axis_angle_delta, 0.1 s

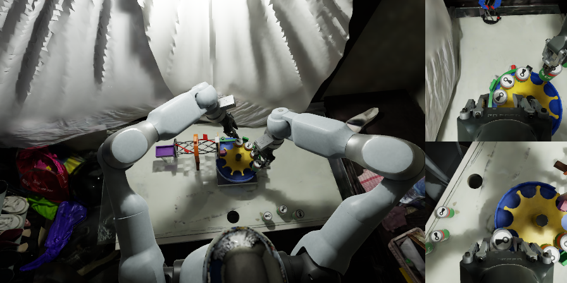R 418 -178 212, -9 15 -99, 87 50 0, 40. L 553 -101 263, 0 -48 -88, -100 1 0, 45. Camera 14 46 1230, 46 -3 -89, -8 -100 0

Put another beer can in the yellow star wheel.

right position: 0.6 -0.2 -0.1; rotation: -0.23 0.78 0.59 0.1; gripper: 0.0
left position: 0.0 0.0 0.0; rotation: 0.35 -0.39 -0.85 0.1; gripper: 4.5
